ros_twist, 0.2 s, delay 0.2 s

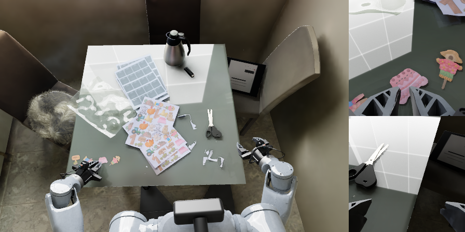R 358 -300 93, 77 23 -59, 27 -96 -3, 79. L 314 428 25, 63 -32 -70, -45 -89 0, 9. Camera 48 52 1146, 41 -1 -91, -5 -100 -1

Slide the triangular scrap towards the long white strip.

right_twist: {linear: {x: 0.000, y: 0.000, z: 0.000}, angular: {x: 0.00, y: 0.00, z: 0.00}}
right_gripper: {position: 0.079}
left_twist: {linear: {x: -0.108, y: 0.075, z: 0.119}, angular: {x: 0.02, y: 0.01, z: -0.01}}
left_gripper: {position: 0.079}
